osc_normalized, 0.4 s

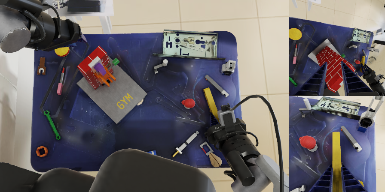R 352 -175 25, 63 44 -64, 58 -82 0, 18. L 399 260 237, 30 -32 -90, 40 -81 42, 34. Camera 138 -1 1166, 18 5 -98, 28 -96 0

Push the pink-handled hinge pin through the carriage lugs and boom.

[-0.018, 0.051, 0.173, -0.023, 0.017, 0.021, 1.00, 0.000, 0.000, 0.000, 0.000, 0.000, 0.000, 0.33]
